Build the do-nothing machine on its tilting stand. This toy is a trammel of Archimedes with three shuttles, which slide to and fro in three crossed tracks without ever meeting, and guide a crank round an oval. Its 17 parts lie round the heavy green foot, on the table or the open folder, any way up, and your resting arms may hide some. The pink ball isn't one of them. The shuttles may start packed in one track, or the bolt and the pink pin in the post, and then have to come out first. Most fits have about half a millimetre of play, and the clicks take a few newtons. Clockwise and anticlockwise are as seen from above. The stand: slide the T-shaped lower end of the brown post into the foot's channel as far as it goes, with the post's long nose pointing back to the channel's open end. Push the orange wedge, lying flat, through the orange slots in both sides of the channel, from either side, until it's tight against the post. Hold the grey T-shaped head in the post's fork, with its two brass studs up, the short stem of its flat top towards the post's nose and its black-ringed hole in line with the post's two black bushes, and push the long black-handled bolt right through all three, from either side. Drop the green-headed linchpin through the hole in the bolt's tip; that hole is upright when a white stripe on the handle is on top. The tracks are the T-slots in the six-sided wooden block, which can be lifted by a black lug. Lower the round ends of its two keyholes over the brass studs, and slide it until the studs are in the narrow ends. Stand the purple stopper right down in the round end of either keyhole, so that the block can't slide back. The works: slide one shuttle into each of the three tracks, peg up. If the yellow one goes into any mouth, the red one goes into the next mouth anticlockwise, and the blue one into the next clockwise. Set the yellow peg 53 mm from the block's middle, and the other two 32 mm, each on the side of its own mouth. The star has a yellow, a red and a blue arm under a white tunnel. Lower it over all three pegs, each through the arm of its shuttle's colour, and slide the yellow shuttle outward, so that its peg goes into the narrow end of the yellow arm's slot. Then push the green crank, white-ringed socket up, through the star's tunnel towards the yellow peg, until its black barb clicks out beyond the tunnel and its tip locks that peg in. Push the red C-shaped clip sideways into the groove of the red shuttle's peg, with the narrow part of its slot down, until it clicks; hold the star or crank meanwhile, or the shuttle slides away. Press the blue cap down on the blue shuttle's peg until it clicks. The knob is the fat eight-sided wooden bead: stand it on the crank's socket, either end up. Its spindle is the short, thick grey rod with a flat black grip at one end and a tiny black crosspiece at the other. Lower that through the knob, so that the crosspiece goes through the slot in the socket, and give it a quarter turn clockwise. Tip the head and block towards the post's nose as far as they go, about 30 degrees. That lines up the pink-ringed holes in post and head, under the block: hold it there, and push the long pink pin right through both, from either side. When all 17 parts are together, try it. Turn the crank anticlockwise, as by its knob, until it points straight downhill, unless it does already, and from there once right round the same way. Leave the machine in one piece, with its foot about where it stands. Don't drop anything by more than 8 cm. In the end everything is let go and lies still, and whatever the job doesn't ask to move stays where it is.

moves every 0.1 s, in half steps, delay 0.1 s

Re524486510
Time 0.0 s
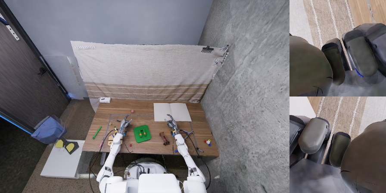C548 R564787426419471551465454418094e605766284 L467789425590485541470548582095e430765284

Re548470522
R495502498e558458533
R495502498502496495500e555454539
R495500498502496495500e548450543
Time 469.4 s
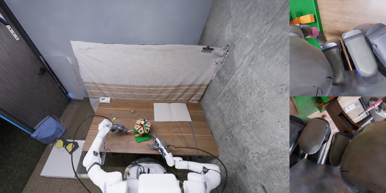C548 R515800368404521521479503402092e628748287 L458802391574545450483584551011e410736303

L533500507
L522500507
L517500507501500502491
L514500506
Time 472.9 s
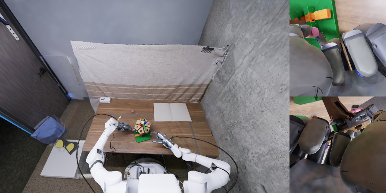C548 R523785371409541497507508401044e638729289 L470802395574545451482584551011e414737307

R521430534512472476500
R515434537512474476500e502472517
R510438536512474476500e497482524
R502444533511472478500
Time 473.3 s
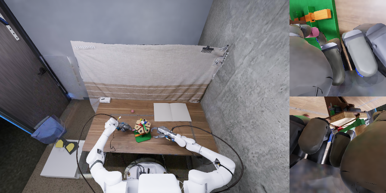C548 R525775375420557482529510405044e639722293 L470802395574545451482584551011e414737307

R493450529508470477500
R484450534510472476500
R478448535511472478500
R469454530511470478500
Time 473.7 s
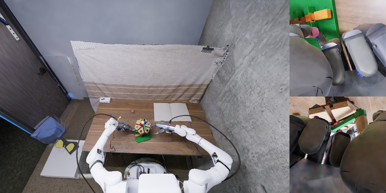C548 R524769379437571469550507413044e635720303 L470802395574545451482584551011e414737307

R464460530511470478500
R459472524508476482500
R461486516507482487500
R469496505504488491500
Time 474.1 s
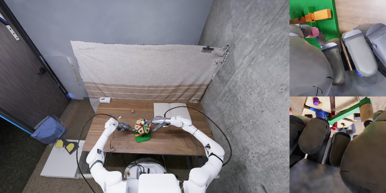C548 R518765383453580464564503423044e627719314 L470802395574545451482584551011e414737307

R479504500503494496500
R486508496e489512506
R490514494
R489514492500498500500
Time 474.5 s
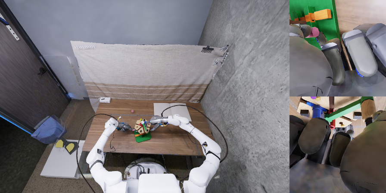C548 R515766383455582464566503425044e624720317 L470802395574545450482584551011e414737307

R489512492
R490510494
R493508495
R495504496
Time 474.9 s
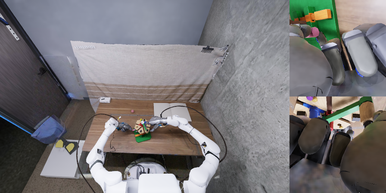C548 R514768382456582464566503425044e624721317 L470802395574545450482584551011e414737307

R496500497
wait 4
R495510496
R493516490
R494516489
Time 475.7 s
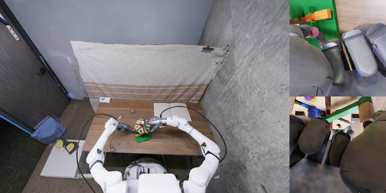C548 R512770382455582464566503425044e623722317 L470802395574545450482584551011e414737307

R495514491
R494514494
R494516492
R494516492
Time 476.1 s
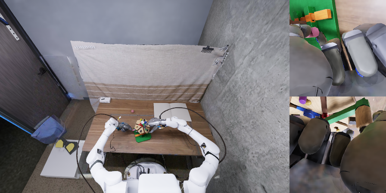C548 R511772380455582464567503425044e623723317 L470802395574545450482584551011e414737307

R494514492
R494510494
R498506496
hold
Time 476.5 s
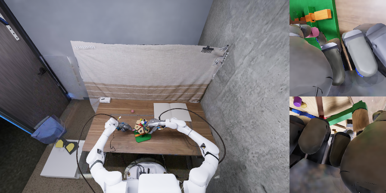C548 R510774379456582463567503425044e623724316 L470802395574545450482584551011e414737307

hold
hold
R500502500499500498460
R500502500499500498460
R500500500499500498480
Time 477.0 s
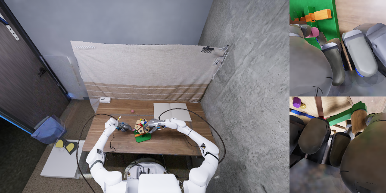C548 R510774379456582463567502426024e623724316 L470802395574545450482584551011e414737307

R500500500500500500480
R500500500500500500480
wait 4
R497506490510500502490
R492512481519500506490
R491520471524500507490
